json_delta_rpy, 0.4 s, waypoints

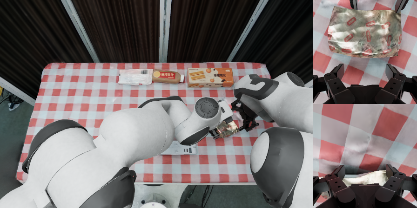R 476 -402 25, -12 27 -96, -93 -38 1, 78. L 444 -274 38, 12 -26 -96, -91 -41 0, 78. Camera 187 -48 897, 39 2 -92, 2 -100 -1

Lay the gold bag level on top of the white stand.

{"right": {"position": {"x": 1.5, "y": -1.5, "z": -5.7}, "rotation": {"roll": -0.5, "pitch": -0.6, "yaw": -0.7}}, "left": {"position": {"x": -0.7, "y": -2.0, "z": -19.5}, "rotation": {"roll": -0.1, "pitch": 0.0, "yaw": 1.3}}}
